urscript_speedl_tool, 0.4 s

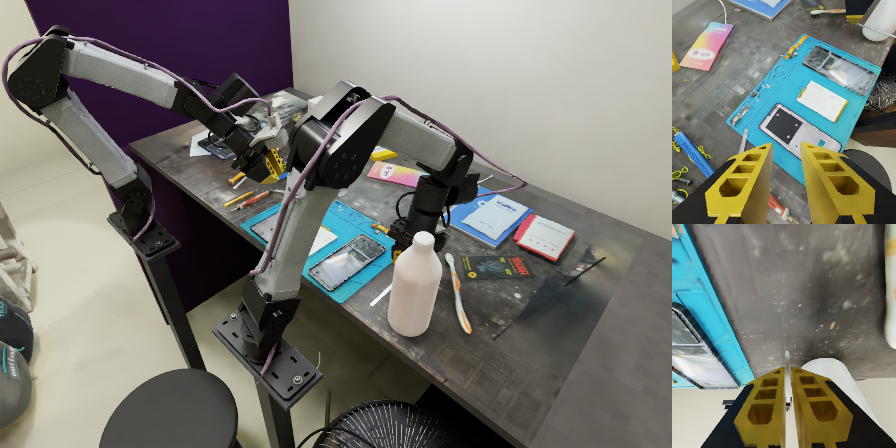R 142 571 546, -18 96 -21, 74 -1 -67, 4. L -135 502 777, 67 73 -11, -15 0 -99, 27. Camera 621, 0 64 77, 100 -1 0

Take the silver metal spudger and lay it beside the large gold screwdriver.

speedl(in_tool([0.012, -0.127, -0.035, 0.13, -0.02, 0.51]), a=5) # right
rq_move(252) # right
speedl(in_tool([0.000, 0.000, 0.000, 0.00, 0.00, 0.00]), a=5) # left
rq_move(179) # left
